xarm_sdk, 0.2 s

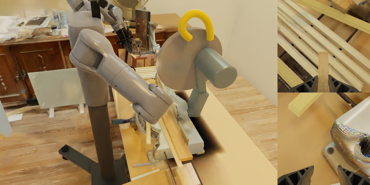R 186 55 71, 21 55 -81, 79 -58 -18, 23. L 232 337 202, 35 -42 -83, -76 -64 0, 10. Camera 24 -890 793, 17 79 -59, 98 -21 0
right.set_servo_cartesian([186.1, 55.3, 71.0, -167.1, -33.9, 46.3])
right.set_gripper_position(254)
left.set_servo_cartesian([231.7, 336.7, 201.7, 179.7, -33.5, -49.7])
left.set_gripper_position(106)

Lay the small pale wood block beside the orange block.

right.set_servo_cartesian([187.9, 54.1, 67.8, -163.2, -28.7, 32.9])
right.set_gripper_position(257)
left.set_servo_cartesian([240.0, 401.9, 210.2, 180.0, -33.9, -34.9])
left.set_gripper_position(0)
